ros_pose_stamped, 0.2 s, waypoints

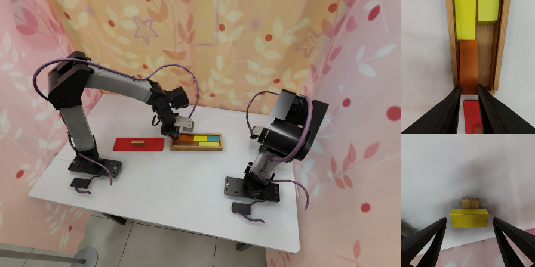R 178 -382 37, 0 0 -100, 90 -44 0, 79. L 190 21 46, 1 -19 -98, -99 -13 1, 28. Camera -277 -162 707, 60 9 -80, 15 -99 0
right_pose: {position: {x: 0.1775, y: -0.3818, z: 0.0370}, orientation: {x: 0.848, y: 0.530, z: 0.001, w: 0.000}}
right_gripper: {position: 0.0786}
left_pose: {position: {x: 0.1900, y: 0.0212, z: 0.0458}, orientation: {x: 0.748, y: -0.657, z: 0.068, w: 0.068}}
left_gripper: {position: 0.0276}

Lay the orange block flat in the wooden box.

right_gripper: {position: 0.0811}
left_pose: {position: {x: 0.1911, y: 0.0204, z: 0.0468}, orientation: {x: 0.750, y: -0.654, z: 0.073, w: 0.065}}
left_gripper: {position: 0.0174}
